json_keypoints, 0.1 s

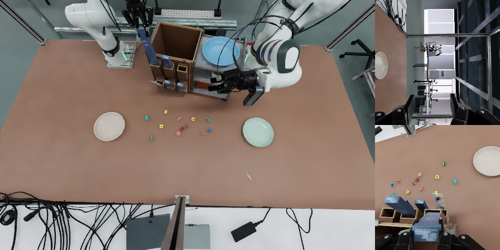R 249 -177 445, 46 10 -88, -17 -96 -20, 33. L 495 121 429, 17 -99 1, 0 1 100, 56. Camera 837 26 930, -32 0 -95, -2 100 1
{"right": {"points": [193.2, -189.2, 550.8, 253.2, -151.4, 450.4, 244.0, -202.5, 439.6]}, "left": {"points": [474.7, 238.8, 428.4, 495.4, 120.8, 467.0, 495.1, 120.3, 391.0]}}

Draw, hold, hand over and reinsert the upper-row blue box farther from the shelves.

{"right": {"points": [233.3, -176.4, 539.2, 278.3, -142.9, 429.8, 267.3, -194.4, 422.4]}, "left": {"points": [474.7, 238.8, 428.3, 495.4, 120.9, 467.3, 495.1, 120.3, 390.9]}}
